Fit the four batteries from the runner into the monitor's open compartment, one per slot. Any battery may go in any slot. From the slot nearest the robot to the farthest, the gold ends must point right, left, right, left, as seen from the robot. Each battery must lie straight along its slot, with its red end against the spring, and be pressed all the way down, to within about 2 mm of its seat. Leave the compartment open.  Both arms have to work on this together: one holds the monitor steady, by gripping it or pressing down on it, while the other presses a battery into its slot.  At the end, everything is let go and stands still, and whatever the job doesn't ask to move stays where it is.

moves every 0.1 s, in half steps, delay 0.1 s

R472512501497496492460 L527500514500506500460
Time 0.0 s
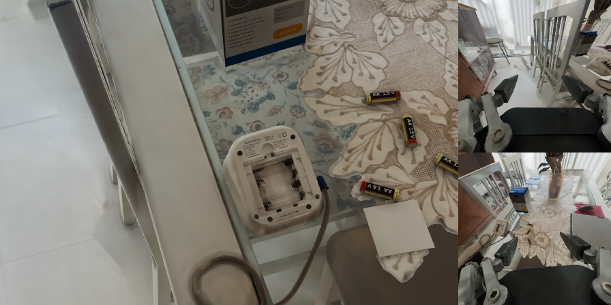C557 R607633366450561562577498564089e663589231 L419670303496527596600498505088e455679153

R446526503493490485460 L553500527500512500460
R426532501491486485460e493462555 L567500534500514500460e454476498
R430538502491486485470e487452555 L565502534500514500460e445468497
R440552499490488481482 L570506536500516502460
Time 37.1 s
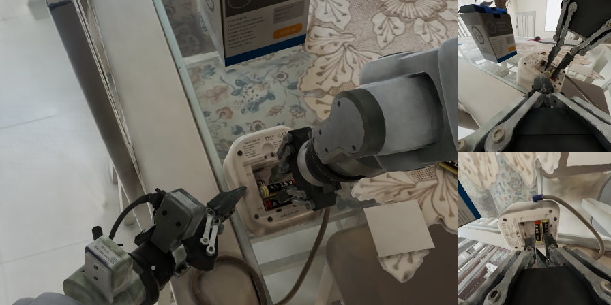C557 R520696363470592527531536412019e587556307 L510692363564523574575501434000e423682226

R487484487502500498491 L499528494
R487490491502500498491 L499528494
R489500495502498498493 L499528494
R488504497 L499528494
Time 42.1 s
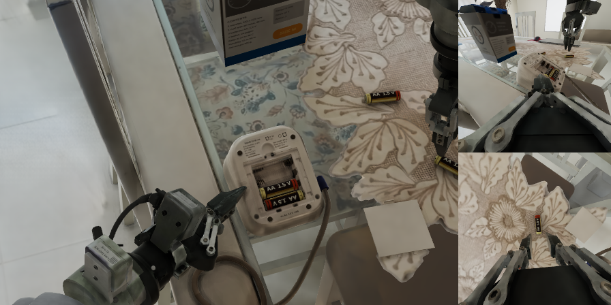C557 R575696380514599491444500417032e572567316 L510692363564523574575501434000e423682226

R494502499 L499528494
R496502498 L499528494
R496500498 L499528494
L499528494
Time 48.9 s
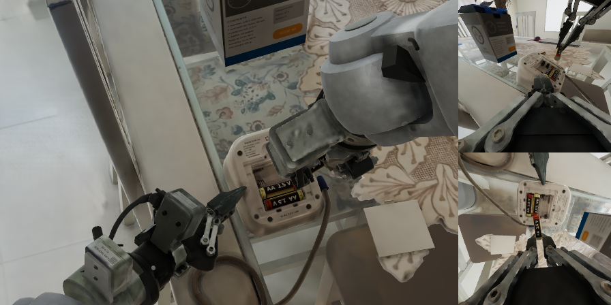C557 R531686368498594535450469581014e583550301 L510692363564523574575501434000e423682226

R477506494504516500490 L499528494
R475506494504514502490 L499528494
R480506496504514502490 L499528494
R486504495502510500490 L499528494
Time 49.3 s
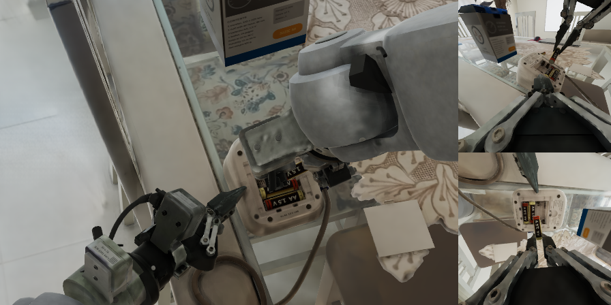C557 R528687368502592538461466585014e580552303 L510692363564523574575501434000e423682226

R486506495502510500490 L499528494
R486508499504514502490 L499528494
R486508497504510502490e465498495 L499528494
R490504497e471494491 L499528494
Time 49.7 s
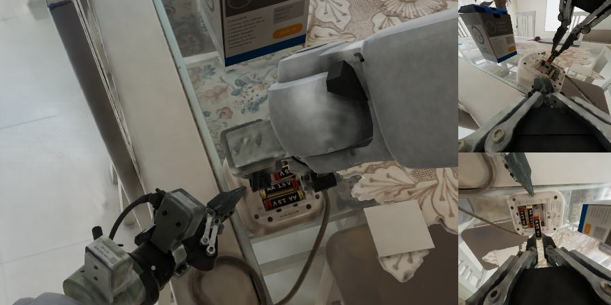C557 R525689367504592539469464588014e577553304 L510692363564523574575501434000e423682226

L499528494
L499528494
L499528494
L499528494
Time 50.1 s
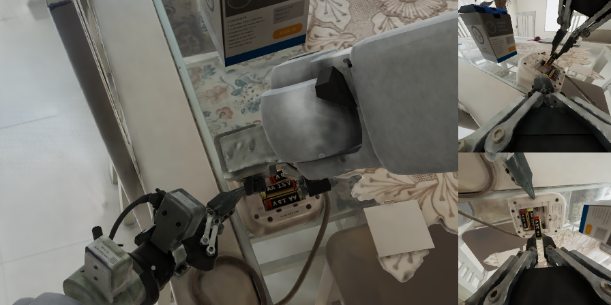C557 R526689368505592540468464588014e575553303 L510692363564523574575501434000e423682226

L499528494
L499528494
L499528494
L499528494
R498510502498500504490 L499528494
R495520507497500508490 L499528494
R497524506497500506490 L499528494
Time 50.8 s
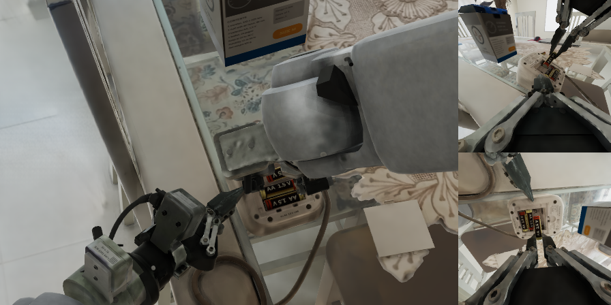C557 R524690368502592539469463588014e575553304 L510692363564523574575501434000e423682226

R496522504 L499528494
R494516503e482506504 L499528494
R490512499e480504502 L499528494
R492508499 L499528494
